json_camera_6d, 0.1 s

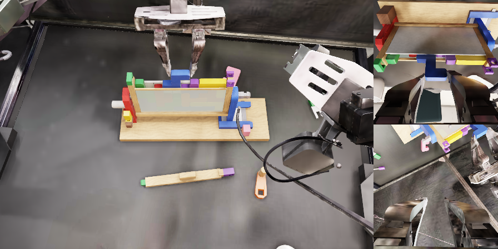R 176 -91 482, -16 -45 88, -87 -36 -34, 27. L -12 -101 604, 1 81 59, 100 -2 0, 33. Camera 699, -1 -43 -90
{"right": {"position": [0.176, -0.091, 0.482], "rotation": [-0.475, 0.815, 0.332, -0.865, -0.364, -0.344], "gripper": 0.027}, "left": {"position": [-0.012, -0.101, 0.604], "rotation": [-0.013, -0.590, 0.808, 1.000, -0.016, 0.005], "gripper": 0.033}}

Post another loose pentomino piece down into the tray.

{"right": {"position": [0.176, -0.091, 0.482], "rotation": [-0.476, 0.814, 0.332, -0.865, -0.365, -0.344], "gripper": 0.027}, "left": {"position": [-0.013, -0.098, 0.611], "rotation": [-0.011, -0.594, 0.804, 1.000, -0.010, 0.006], "gripper": 0.000}}
